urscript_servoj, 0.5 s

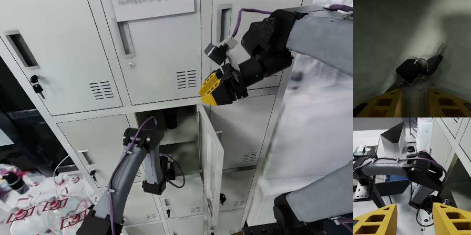R joints 5 74 84 -79 -64 -68, 216 -63 547, 8 91 -41, 100 -8 2, 30. L joints -20 165 59 71 -6 -4, 440 86 12, 81 -19 -56, -22 -98 1, 20. Camera -140 22 727, 83 -2 -56, -9 -99 -10
servoj([0.0860, 1.2876, 1.4600, -1.3760, -1.1140, -1.1829]) # right
rq_move(173) # right
servoj([-0.3537, 2.8713, 1.0283, 1.2471, -0.1064, -0.0779]) # left
rq_move(201) # left

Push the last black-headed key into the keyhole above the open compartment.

rq_move(174) # right
servoj([-0.3357, 2.8599, 1.0203, 1.2676, -0.1249, -0.0936]) # left
rq_move(135) # left
